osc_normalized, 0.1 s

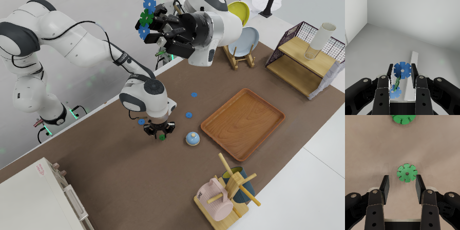R 455 -95 28, 2 0 -100, 57 82 1, 42. L 558 -171 685, 3 -90 43, 95 -11 -29, 32. Camera 877 -376 957, -42 36 -83, 65 76 -1

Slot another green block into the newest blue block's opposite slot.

[-0.004, 0.001, -0.001, 0.000, 0.000, 0.000, 0.04, 0.000, 0.000, 0.000, 0.000, 0.000, 0.000, 0.99]
